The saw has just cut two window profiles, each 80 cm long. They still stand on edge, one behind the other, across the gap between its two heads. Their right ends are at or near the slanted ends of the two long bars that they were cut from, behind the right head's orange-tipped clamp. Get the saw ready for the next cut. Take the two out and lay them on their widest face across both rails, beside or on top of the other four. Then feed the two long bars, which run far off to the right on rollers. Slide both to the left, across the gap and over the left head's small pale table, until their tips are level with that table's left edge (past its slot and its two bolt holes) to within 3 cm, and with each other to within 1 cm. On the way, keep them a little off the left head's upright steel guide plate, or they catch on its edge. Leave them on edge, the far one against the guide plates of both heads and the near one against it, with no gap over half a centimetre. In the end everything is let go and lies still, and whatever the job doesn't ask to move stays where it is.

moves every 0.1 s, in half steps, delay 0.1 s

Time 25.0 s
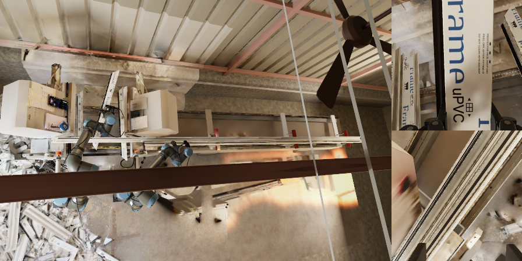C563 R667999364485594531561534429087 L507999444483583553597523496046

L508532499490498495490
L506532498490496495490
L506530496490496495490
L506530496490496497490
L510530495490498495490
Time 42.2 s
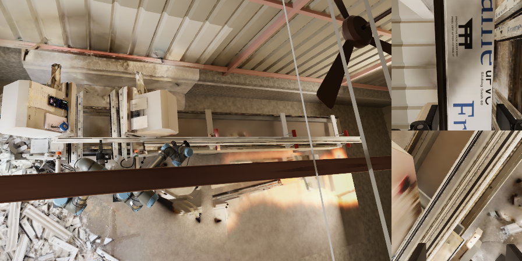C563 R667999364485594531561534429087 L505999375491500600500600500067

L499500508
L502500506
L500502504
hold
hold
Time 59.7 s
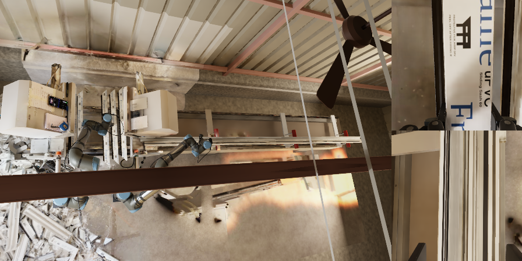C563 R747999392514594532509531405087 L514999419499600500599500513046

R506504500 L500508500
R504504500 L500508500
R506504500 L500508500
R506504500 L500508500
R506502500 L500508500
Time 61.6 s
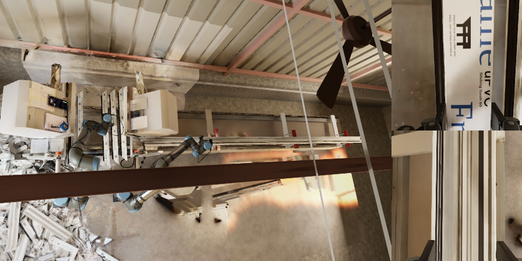C563 R749999391514593533508532406059 L514999419499600500599501513063

R499502484504500500500
R499502484
R499498490 L500492498
R498496496502500498500 L500484498
R500496498 L502476498
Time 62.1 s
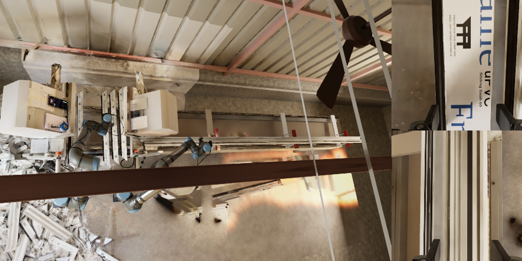C563 R749999388514593535508534406059 L514999419499600500599501513067

R500498500 L502474500
L502474500
R500498500 L502474498
R500500500 L502474498
L502474498
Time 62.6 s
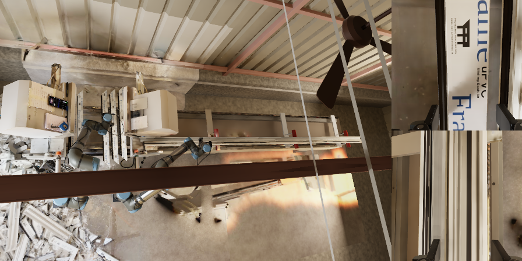C563 R749999388514592535508534407059 L514999419499600500599501513067

R500500500 L502474498
R500500498502500500500 L502474498
R500502498 L502474498
L502480500
R502496502 L502480496
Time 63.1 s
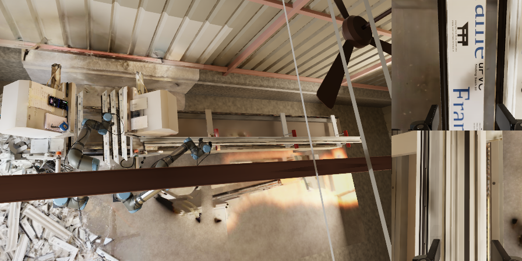C563 R749999388514592536508535407059 L514999419499600500599501513067

R502496502 L504480494
R502498502 L505476490
L505480490
R500502502 L503480490
R500504502 L503484492
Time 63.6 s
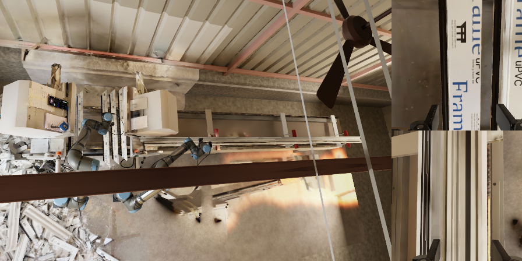C563 R749999388514592536508535407059 L514999418499600500599501513067

R500504502 L503484492
R500504502 L503486492
R500504502 L503486492
R500504502 L502488494
L502488494
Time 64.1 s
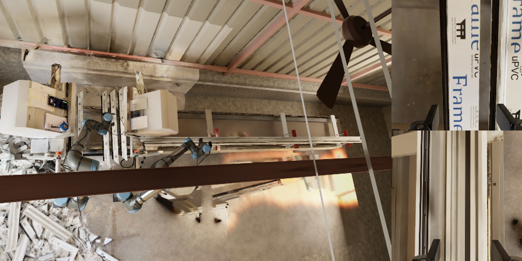C563 R750999388514592536508535407059 L515999416499600500599501513067

R500502502 L502490494
L502490496
L502492494
R500500502 L502492496
L502490496
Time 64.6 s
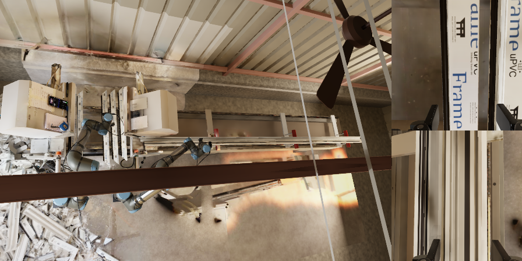C563 R750999388514592536508535407059 L515999416499600500599501513067

L502492496
R500500502 L502490496
R500502502 L502492496
R500502504 L502492496
L502492496
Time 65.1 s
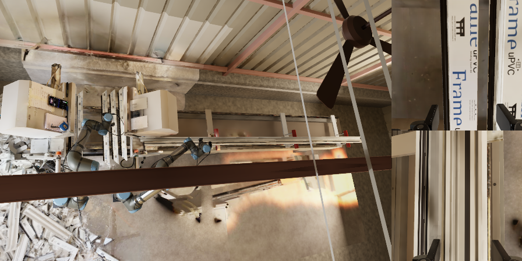C563 R750999388514592536508535407059 L515999415499600500599501513067

L502492496
L502492496
R498500500 L502492496
R498502500 L502492496
R500502500 L502496496
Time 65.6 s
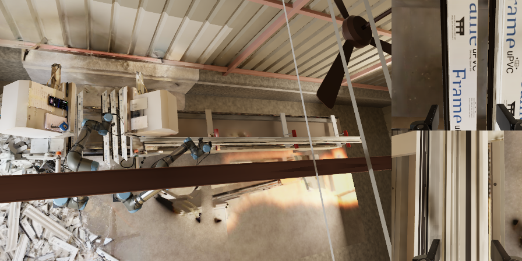C563 R750999389514592536508535407059 L515999415499600500599501513067

L502498496
hold
hold
hold
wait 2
R500500500500500500460
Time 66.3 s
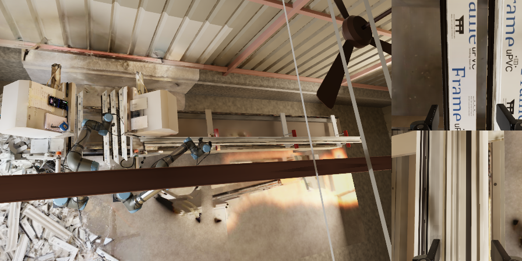C563 R750999389514592536508535407059 L515999414499600500599501513067

R500500500500500500460
R500500500500500500460
R500500500500500500460
R500500500500500500460
R500500500500500500460
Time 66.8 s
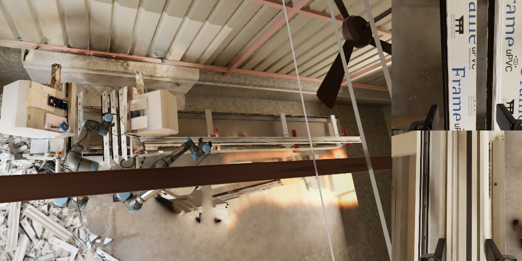C563 R750999389514592536508535407048 L515999414499600500599501513067

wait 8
R492500497
R484500497
R478500496
R480500500
R482500501
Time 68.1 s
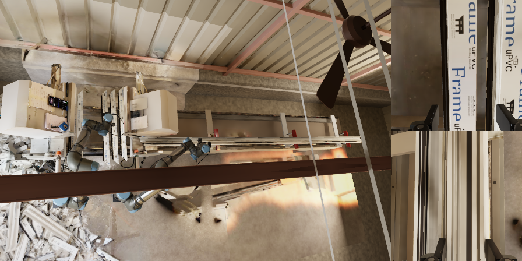C563 R747999388514592536508536407047 L515999414499600500599501513067

R484500501
R486500501
R486500501
R486500501
R486500501
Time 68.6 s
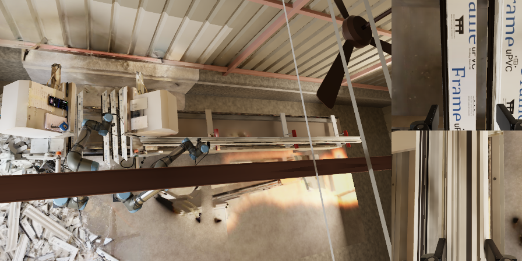C563 R745999388514592536508535407047 L515999414499600500599501513067

R488500501
R490500501
R490500501
R492500501
R490500501
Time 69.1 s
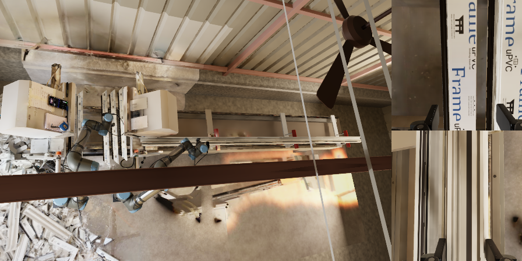C563 R743999388514592536508535407047 L515999414499600500599501513067

R492500501
R490500501
R492500501
R490500501
R492500501
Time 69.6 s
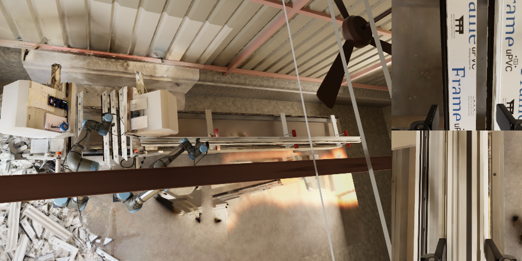C563 R742999388514592536508535407047 L515999414499600500599501513067

R490500499
R492500499
R490502501
R494502502
R494502502
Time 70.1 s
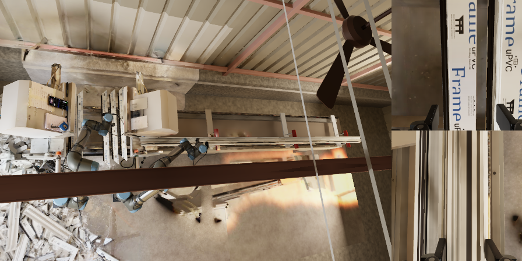C563 R741999387515592536508536407047 L515999414499600500599501513067

R496500502
R496500502
R496502502
R496502502
R496502502
R496500502
hold
R496502502500500502540
R496502502500500502540
R496502502500500502540
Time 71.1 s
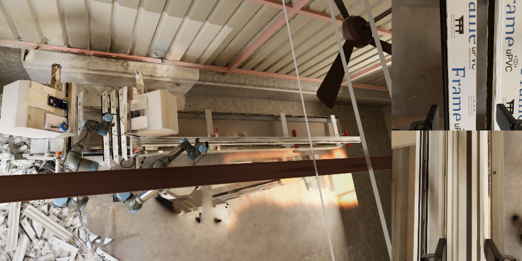C563 R740999387514592536508536407051 L515999414499600500599501513067

R500500502500500500532
R500500502500500500520
R502500500500500500507
R500500500
hold
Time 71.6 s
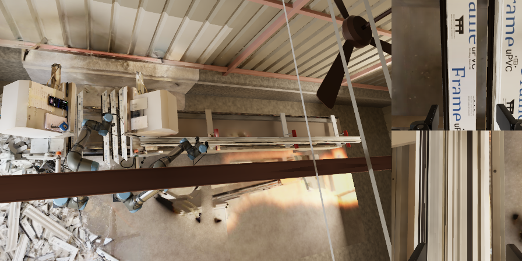C563 R740999388514592536508535407087 L515999414499600500599501513067

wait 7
R508496505
R516496507498500500500
R521496512
R519500509496500500500
R519500509496500500500
R519498509
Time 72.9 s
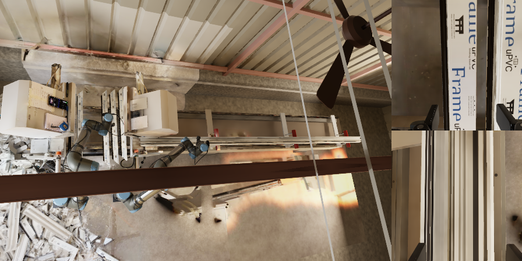C563 R743999389514593535508534406087 L515999414499600500599501513067

R519500511496500500500
R519500511
R519500511494500500500
R517500513
R517500511
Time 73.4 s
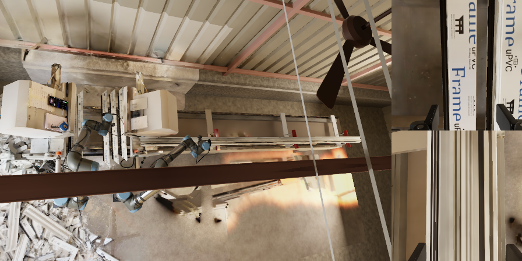C563 R747999392514594532508531405087 L515999414499600500599501513067

R511502509
R505506508496500500500
R501510508
R499512512
R497510510498500500500
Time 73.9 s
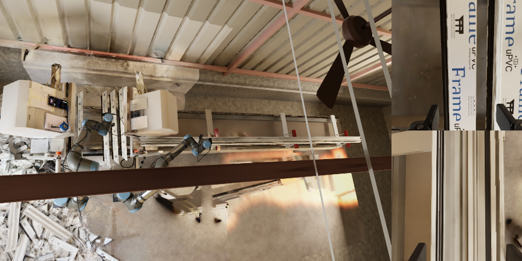C563 R749999394515594530508529405087 L515999414499600500599501513067

R499510508492500499500
R500512504488500499500
R500514504488500499500
R498512502490500499500
R500510502
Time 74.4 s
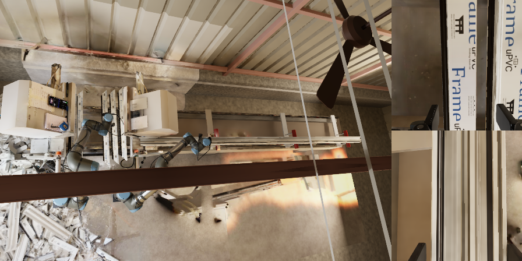C563 R749999394516596523508522403087 L515999414499600500599501513067

R500510502
R500510502
R500510502
R500510500
R500510500
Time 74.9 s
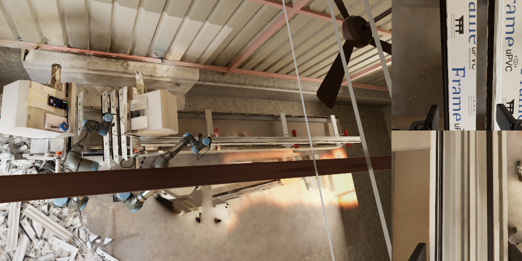C563 R749999394516596522508521403087 L515999414499600500599501513067

R498508500
R500506500
R500506500
R500504500
R500506500
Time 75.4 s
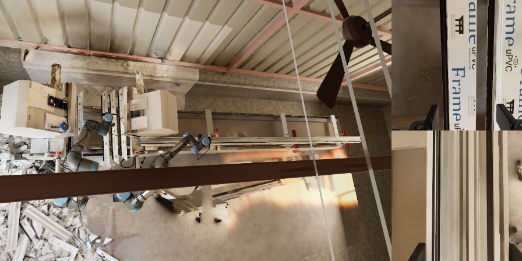C563 R749999394516596522508521403087 L515999414499600500599501513067

R500506500
R500502500
hold
hold
hold
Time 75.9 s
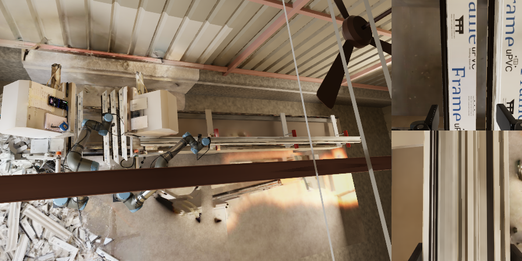C563 R749999394515596522508521403087 L515999414499600500599501513067

hold
hold
R500498500500500500460 L500500500500500500521
R500498500500500500460 L500500500500500500521
R500498500498500500460 L500500500500500500520
R500498500500500500460 L500500500500500500508
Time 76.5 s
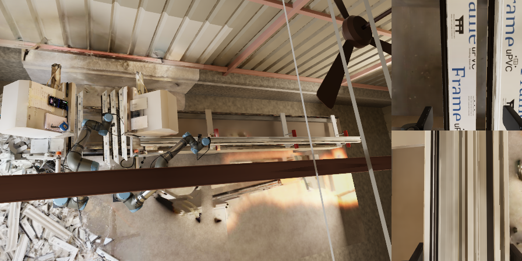C563 R749999394515596522508521403086 L515999414499600500599501513084

R502500502500500500460
hold
hold
hold
hold
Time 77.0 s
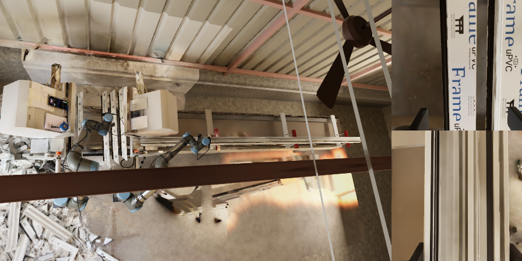C563 R749999394515596522508521403085 L515999414499600500599501513088

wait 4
R500500500 L498490494500502500500
L497478488500504502500
L497470484500506504500
R500498500 L497472484500506504500
L497472484
L495472484500504504500
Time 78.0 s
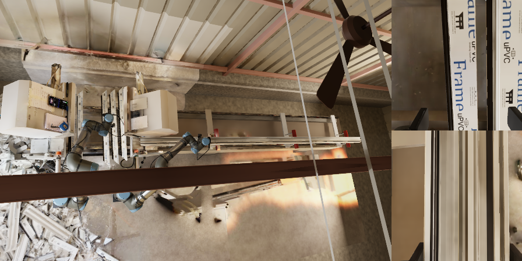C563 R749999394515596522508520402085 L515999411498600500600502509088

L497472484500504504500
R500498500 L497474484500506504500
R496496498 L497472486500506502500
R490496497 L497474484500506504500
R484498497 L497472484500504504500
